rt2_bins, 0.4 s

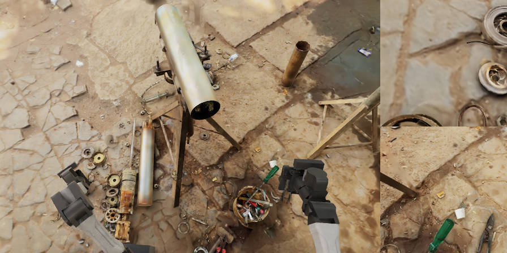R 334 -304 415, 74 3 -68, 2 -100 -2, 73. L 343 645 57, 46 41 -79, 69 -72 3, 3. Camera 39 75 1387, 46 3 -89, 7 -100 1

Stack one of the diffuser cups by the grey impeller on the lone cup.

0 128 128 128 128 128 128 3 128 128 128 128 128 128 188
